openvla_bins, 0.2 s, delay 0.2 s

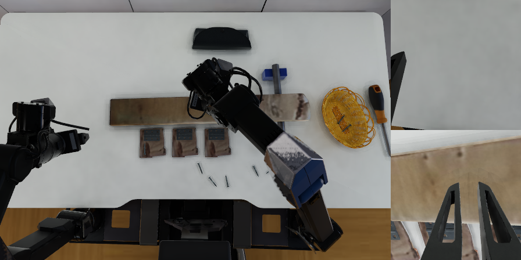R 30 -76 776, -17 -14 97, 95 22 20, 15. L -322 25 724, -4 -11 99, 98 -18 2, 94. Camera 840, 0 -14 -99

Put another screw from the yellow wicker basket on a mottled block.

197 124 125 123 140 150 43 128 128 128 128 128 128 248
